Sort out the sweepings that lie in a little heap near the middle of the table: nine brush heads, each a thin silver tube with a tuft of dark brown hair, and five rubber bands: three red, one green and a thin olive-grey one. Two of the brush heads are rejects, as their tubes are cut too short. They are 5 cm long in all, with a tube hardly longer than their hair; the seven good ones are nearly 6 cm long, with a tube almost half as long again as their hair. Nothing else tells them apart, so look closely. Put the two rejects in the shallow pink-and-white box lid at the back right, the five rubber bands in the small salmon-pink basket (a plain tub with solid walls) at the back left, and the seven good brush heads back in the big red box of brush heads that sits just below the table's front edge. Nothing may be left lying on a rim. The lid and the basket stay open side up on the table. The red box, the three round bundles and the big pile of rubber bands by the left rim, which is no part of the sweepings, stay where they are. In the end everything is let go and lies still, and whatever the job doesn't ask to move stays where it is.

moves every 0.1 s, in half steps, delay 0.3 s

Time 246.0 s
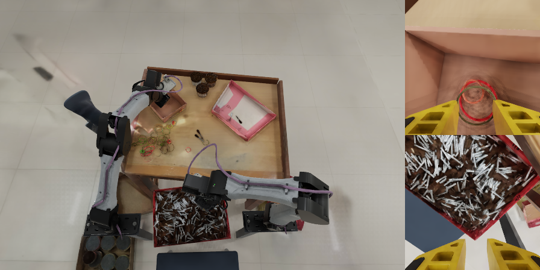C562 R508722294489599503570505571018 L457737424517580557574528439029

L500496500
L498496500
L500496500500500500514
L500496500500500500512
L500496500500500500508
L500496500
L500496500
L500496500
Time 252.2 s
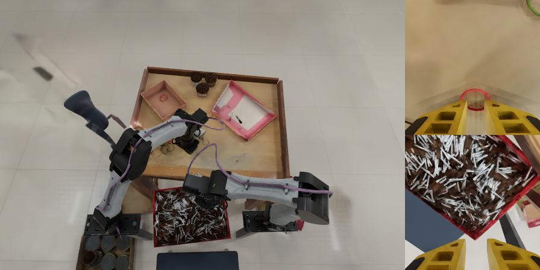C562 R508722294489599503570505571018 L490740352502600500580499440014

L505362508528500476500
L502410504519500484500
L496462498508500495500
L494488496
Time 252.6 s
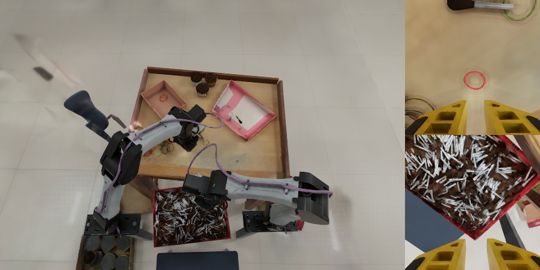C562 R508722294489599503570505571018 L490728353510599509580498440014

L494490496
L494490496
L494490496
L494490496
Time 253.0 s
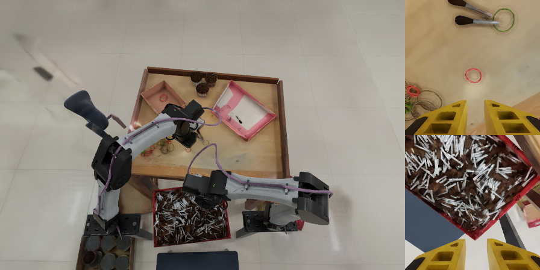C562 R508722294489599503570505571018 L491722353514598514580497439014

L496490496
L498488498
L500486500
L500488502
L500492502
hold
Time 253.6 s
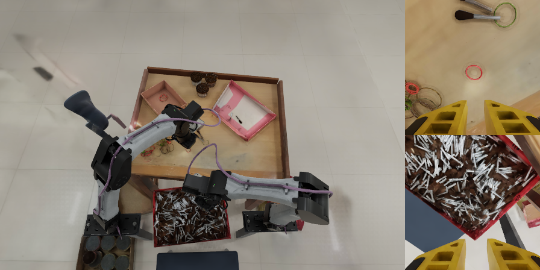C562 R508722294489599503570505571018 L490722353513598513580497439014

hold
hold
L500524502494500504523
L500546504491500507523
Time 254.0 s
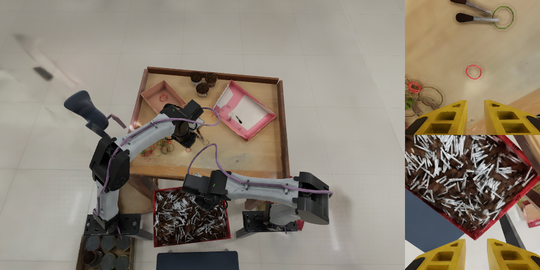C562 R508722294489599503570505571018 L490720353514598514580497439014

L502566504487500511512
L502586506483500515500
L503586508483500513500
L505572508487500511500
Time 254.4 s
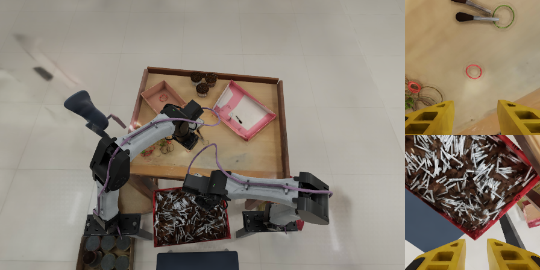C562 R508722294489599503570505571018 L490721353514598513580497439037

L505560508489500509500
L507556509491500509500
L505552510491500507500
L502550506491500507500
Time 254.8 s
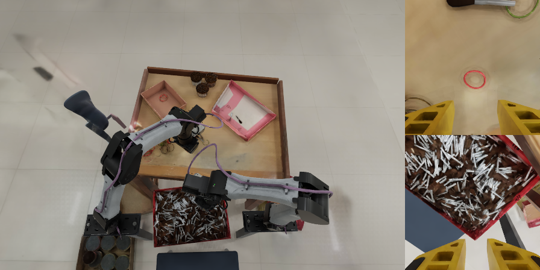C562 R508722294489599503570505571018 L490732352507600506580498440037

L500542506492500505500
L502536506494500504500
L500532504494500504500
L502532504494500504500
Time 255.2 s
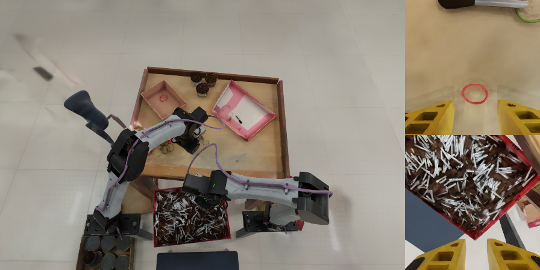C562 R508722294489599503570505571018 L491738353504600503580498440037

L500532504494500504500
L500530504494500502500
L500528504494500502477
L500526504496500502477
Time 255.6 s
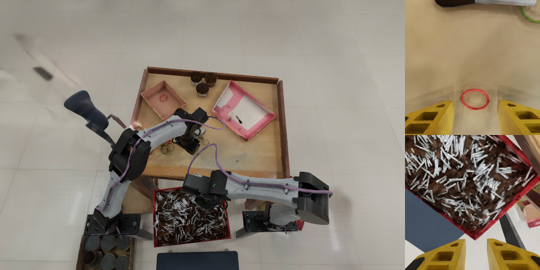C562 R508722294489599503570505571018 L490739353503600502580499440037

L500524504496500502487
L500524504
L500524504
L502522502
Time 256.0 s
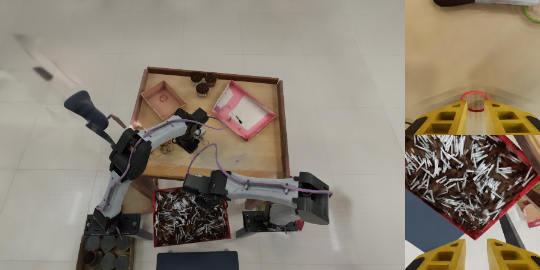C562 R508722294489599503570505571018 L490740353503600501580499440014

L502498500500500498500
L502476502506500496500
L502428502515500487500
L502380502522500480500
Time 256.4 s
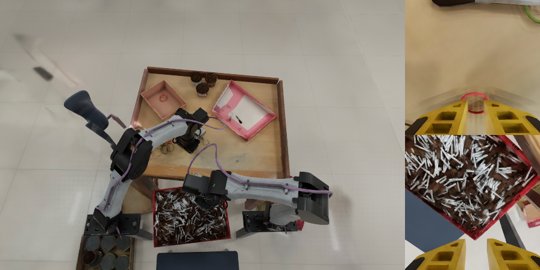C562 R508722294489599503570505571018 L490740353502600500580499440014

L502362502526500476500
L504360506528500476500
L498408500517500485500
L493456493507500493500
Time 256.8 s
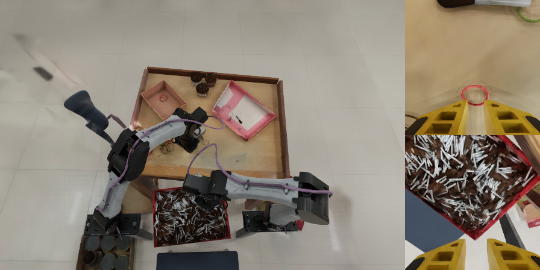C562 R508722294489599503570505571018 L491735353506600505580498440014

L491484489
L491486489
L493484493
L494482494
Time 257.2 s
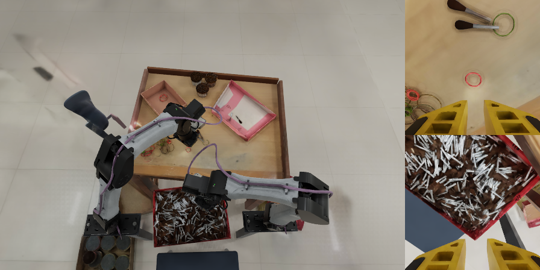C562 R508722294489599503570505571018 L492722354514598514580497439014

L496480494
L498478496
L500482498
L500490500
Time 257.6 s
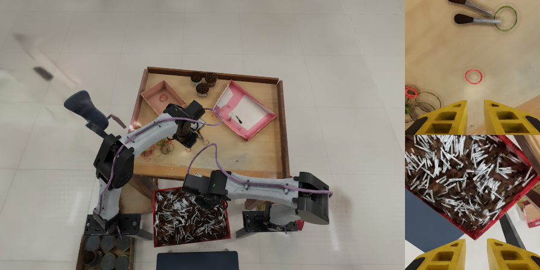C562 R508722294489599503570505571018 L491723353513598513580497439014

hold
L498506498
L500506498
L500506498
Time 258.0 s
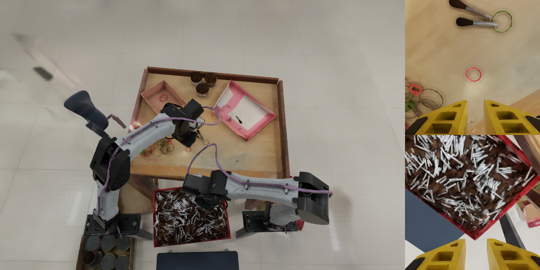C562 R508722294489599503570505571018 L491720353515598515579497439014

L500506500
L500504500
L500504500
L500504500
L500504500
L500504500
L500526502494500504523
L500548502489500509523
L500570502485500511513
L500578504485500513500
L502562506489500511500
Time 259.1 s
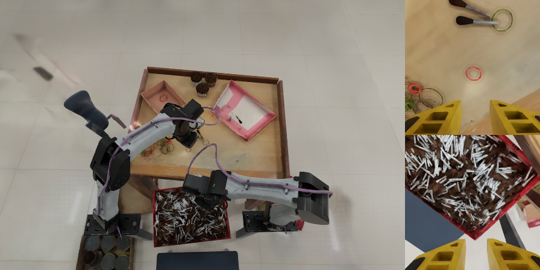C562 R508722294489599503570505571018 L491721353514598514580497439030

L505546510493500507500
L509540511494500504500
L509542511494500504500
L507538511494500504500
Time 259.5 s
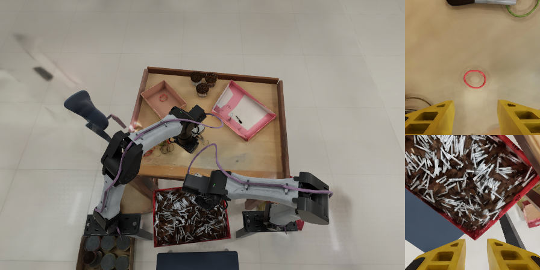C562 R508722294489599503570505571018 L490732352507600506580498440037

L507532509
L507522509498500502500
L507516511
L507514511
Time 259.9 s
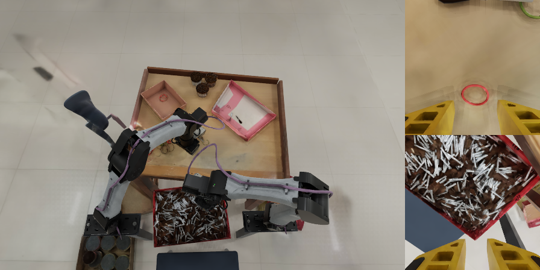C562 R508722294489599503570505571018 L490738352503600502580499440037

L505516508498500500500
L505514508
L505514508
L505514508
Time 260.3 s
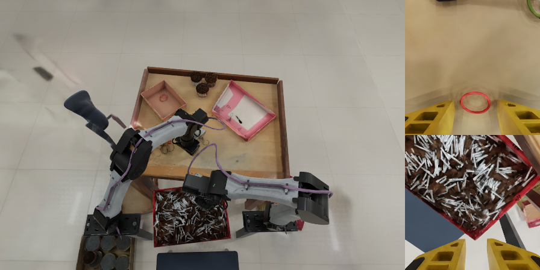C562 R508722294489599503570505571018 L490741352502600500580499440037

L505514508
L502514506
L502512504
L502512504
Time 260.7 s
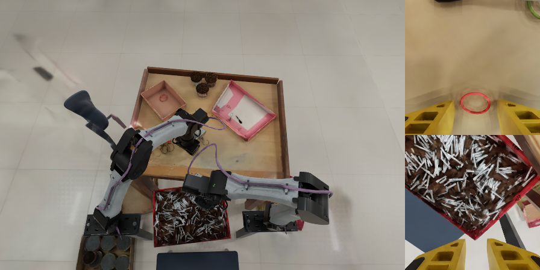C562 R508722294489599503570505571018 L490741352502600500580499440037

L502512504
L502512504
L502512504
L502512504
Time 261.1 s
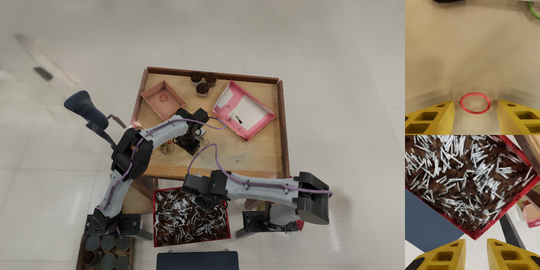C562 R508722294489599503570505571018 L490741352501600499580499440037

L502512504
L502512504
L502512504
L502512504500500500477
L502512504500500500477
L500510500500500500487
L498508500500500500491
L500508500500500500491
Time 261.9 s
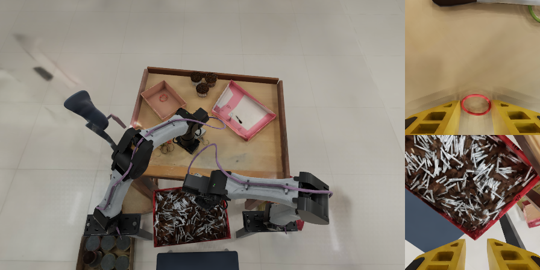C562 R508722294489599503570505571018 L490741353501600500580499440025

L500508500500500500491
L500490500504500496490
L502470502507500493490
L500422502517500485490
L502376502524500478490
L502356502528500476490
L504352506528500476490
L498396498519500482490
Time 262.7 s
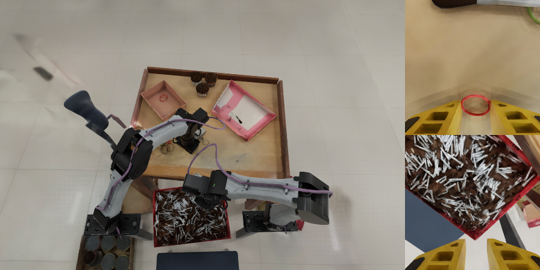C562 R508722294489599503570505571018 L490740353502600501580499440024

L493444493507500493490
L491472489
L491476489
L491476489
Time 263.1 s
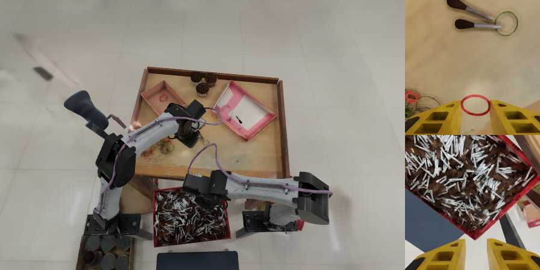C562 R508722294489599503570505571018 L492724355513598513580498439024

L491476489
L491476491
L493476493
L496476496
L498484500
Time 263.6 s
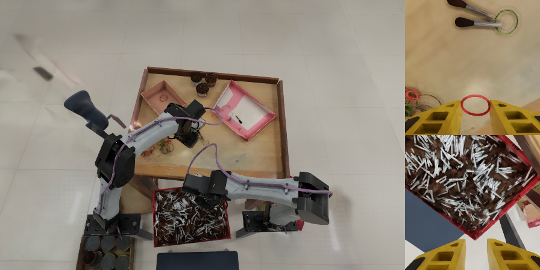C562 R508722294489599503570505571018 L491723354513598513580498439024

hold
L500504500
L500506502
L500506502
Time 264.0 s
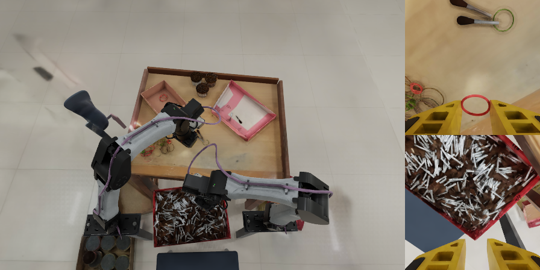C562 R508722294489599503570505571018 L491720353514598514580498439024

L500504502
L500506502
L500504502
L500504502
L500504502
L502504500
R496498528500502502500 L490494525506502500490
R495496557502504502500 L480482548510502499490
R487490607504508502500 L458468596520504498490
R477480638504506502500 L445456635530506498490
R473474659506506502500 L436462658534508499490
R475470663506502502500 L433476664536510503490
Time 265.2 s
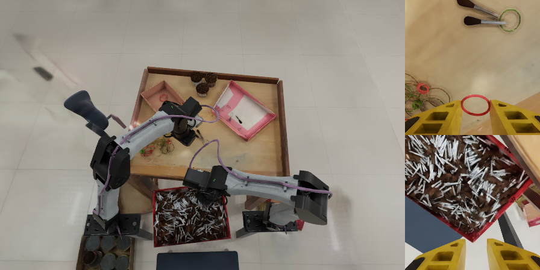C562 R508723300490599504573505568018 L488719357514598515579498439024

R482476656506500500500 L435496664539512505490
R486482656504500498500 L437504666539514505490
R486496654504502498500 L439514669541514505490
R486508654502502496500 L442516675544514504490
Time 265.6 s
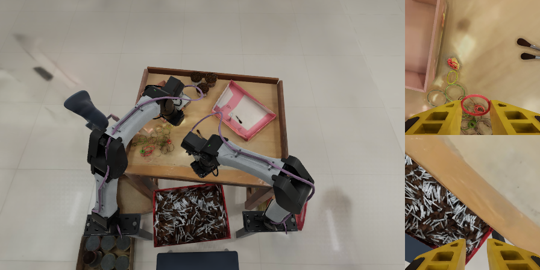C562 R503719328488599509580504560018 L476714380516594529580505440024

R486530650502504498500 L445536669544514502490
R488546647502504498500 L449550665542512503490
R491556619500502496500 L470564627536512501490
R492558595500502498500 L491570593530510500490
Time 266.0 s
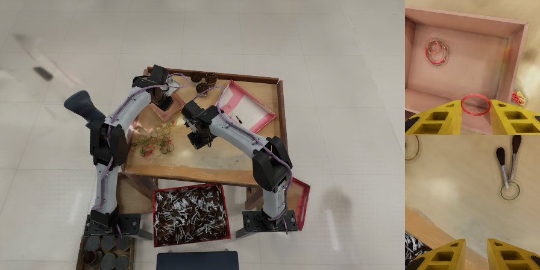C562 R500717353488598513583503555018 L465718401515590541578515439024

R495544559 L510550555522510498490
R495530535 L519536537518508497490
R495514518 L520518526514506497490
R497506508 L522512518510504497490
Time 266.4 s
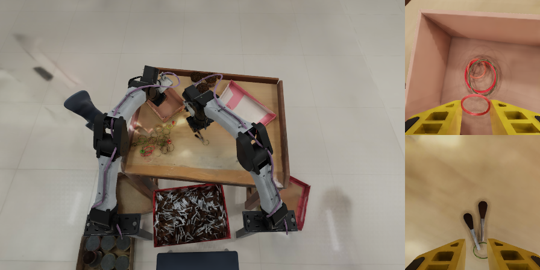C562 R498727377489598515586503550018 L454732420514584552575525439024

R500506502 L521508516508504497490
R500508500 L519510513506502498490
R500508500 L517510511506502498490
R500508500 L517510511506502498490
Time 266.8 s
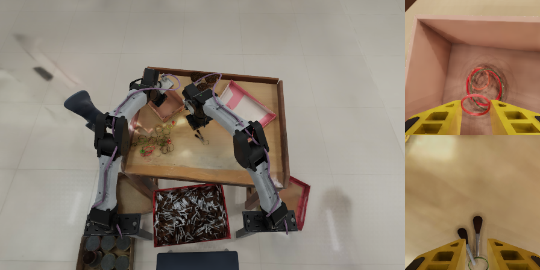C562 R498729380489598515586502551018 L454734423515582555574528439024

R500508500 L513510509
R500506500 L512510503
L510506499
L506502498
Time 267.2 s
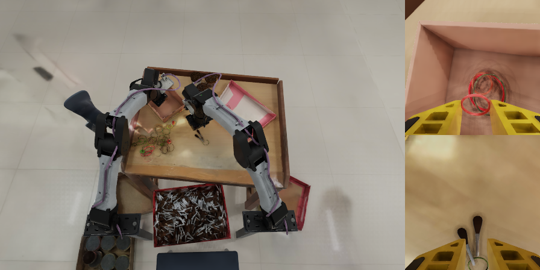C562 R498729380489598514586502551018 L455735424516580557574529440024

hold
hold
hold
hold
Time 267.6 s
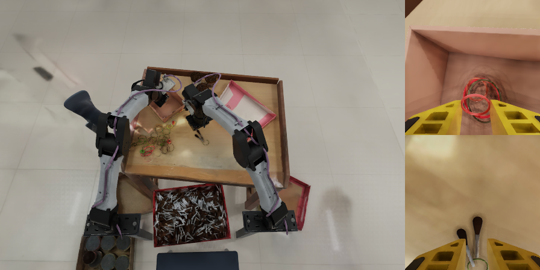C562 R498730380489598514586502552018 L456736424517580558574529439024

R502520500498504498507 L498498500498500500514
R504542500494506494507 L498498500500500500512
R506554500492506495500 L498470500500500500508
R504558500492506495500 L498442500
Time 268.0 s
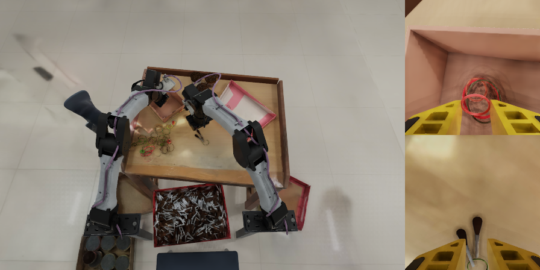C562 R498730380489598514586502552019 L456736424517580558574529439025

R502542502494506496500 L500410500
R498528504 L500384504
R496518504500504500500 L498394500
R496512504 L497418492502500498500
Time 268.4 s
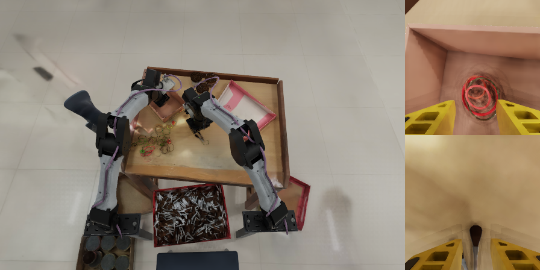C562 R499738379493599509586501551024 L456734424517581557574528438035

R498512502500504500500 L495452486
R498514502 L495466484
R500514500 L497462490
R500514500 L500458494
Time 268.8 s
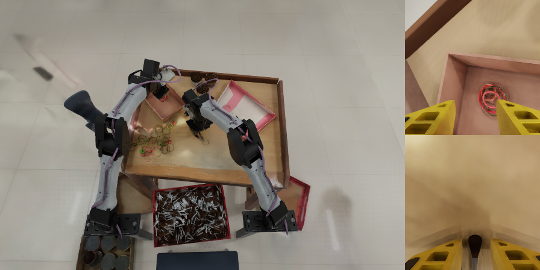C562 R499740380494600508586501551024 L457723426517579558574529439035

R500514500 L500458496
R500514500 L498458496
R500514500 L498458498
R500514500 L500458500506500500500
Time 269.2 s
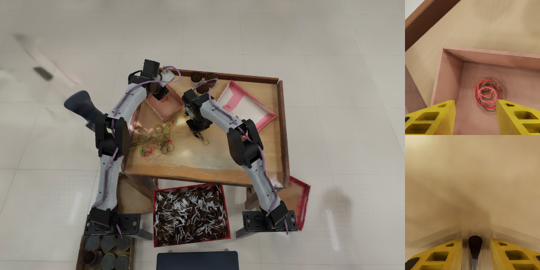C562 R499740380494600508586501551024 L457724425517581557574528438035

R500514500 L500466502
R500512500 L500482504
R500512500 L500496504
R500512500 L500504502
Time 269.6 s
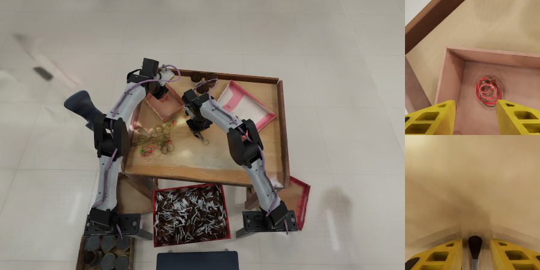C562 R499740380494599508587501550024 L457720424517580557574528438035

R500512500 L498506502
R500512500 L498506502
R500512500 L498508500
R500512500 L500508500
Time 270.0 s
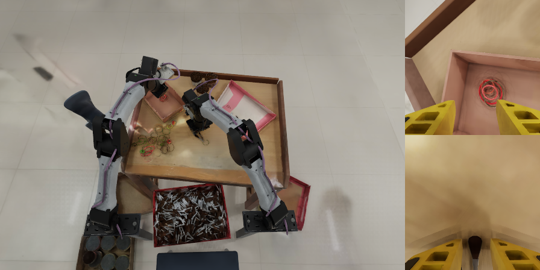C562 R499740380494599508587502549024 L457718424518579558574529439035

R500512500 L500508500
R500512500 L500508500
R500512500 L498508500
R500512500 L498508500
R500512500498500498476 L498508500
R500512500498500498476 L500508500
R496512496496498500491 L500508500
R496510494496498500491 L498508500
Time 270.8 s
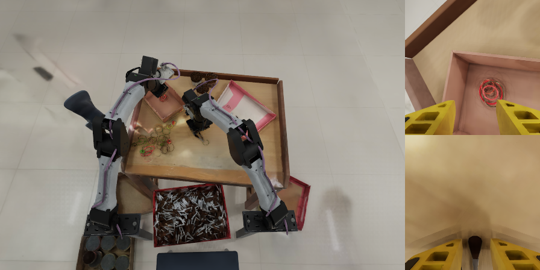C562 R499740380494599509587501549017 L457717424518579558574529439035

R496510494496498500491 L498508500
R496490496500498502491 L498508500
R494472496502498504491 L500508500
R496440496509498507491 L500508500
R496408496515498513491 L500506500
R496394496517498515491 L500506500
R494380498517498515491 L500506500
R492386501517498513491 L500506500
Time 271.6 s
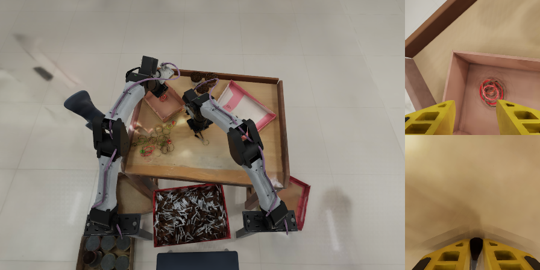C562 R499741381495599509587500549011 L457717424518579559574529439035

R492402501513498511491 L500506500
R494416498511498509491 L500506500
R496424496509498509491 L500506500
R496424496509498509491
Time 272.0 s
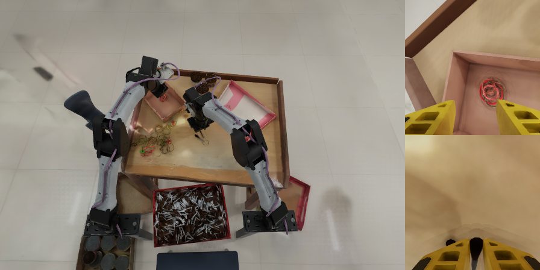C562 R499736380492599513587501549011 L457717424517579558574529439035

R494424496509498509491
R496428496509498507491
R496440496507498507491
R496462498504498504491
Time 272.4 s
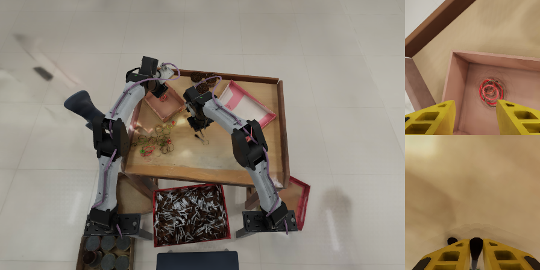C562 R499734381491599514587501549011 L457718424517579558574529439035

R496484500
hold
R500508498
R500510500
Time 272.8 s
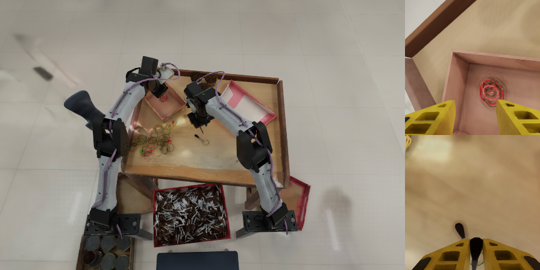C562 R499725381488598518587502549010 L457718424517579558574529439035

R500510500
R500510502
R500510502
R500510502
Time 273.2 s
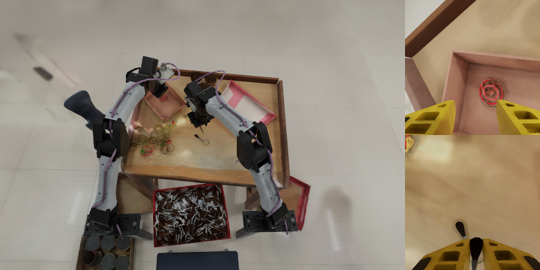C562 R499724380488598518587502549010 L457718424517579558574529439035

R498508500
R498508500
R500508502
R500508474500494498491
R498506444498486496491
R499500390495474490491
R494470352499464492491
R489446336506456496491
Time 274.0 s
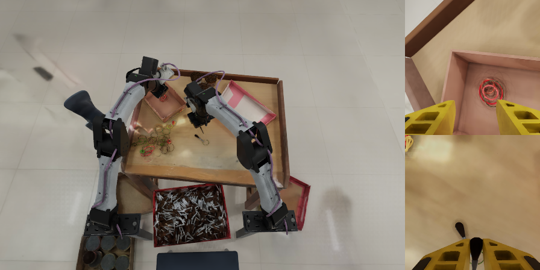C562 R499726379489598516587502550010 L457718424517579558574529439035

R489442336506456498491
R493460342504456496491
R501484341501458492491
R507510339499460488491
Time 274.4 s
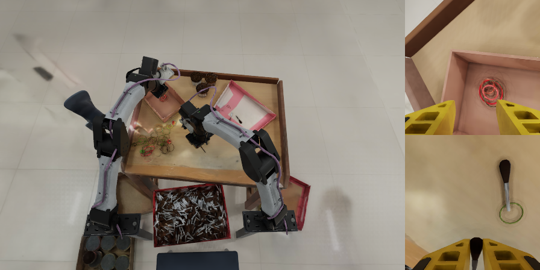C562 R499727354492599508575500566010 L457718424517579558574529439035

R509520339497460490491
R506542351497464492491
R505560361498468496491
R505592381498474498491
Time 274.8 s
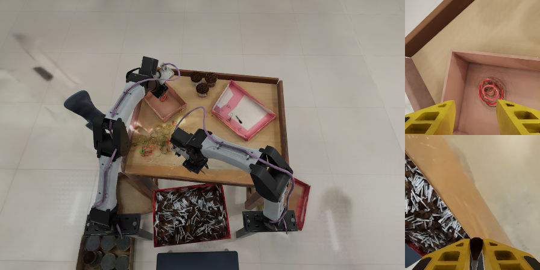C562 R497725326495600504556499583010 L457718424517579558574529439035

R500614400500480500491
R494634430500488504491
R488656451500494506491
R490646473500500506491
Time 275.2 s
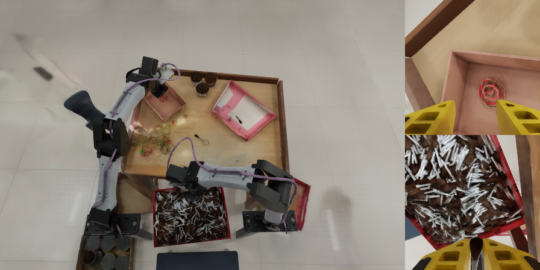C562 R499735304500600501537499593010 L457718424517579558574529439035

R487624485501502510491
R480580496501504512491
R480552498501504512491
R488526497501504508491
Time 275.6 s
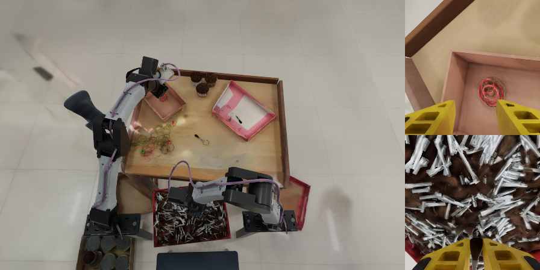C562 R501761293504600500529499596010 L457718424517579558574529439035

R500514496
R507508493
R515508493
R517508493
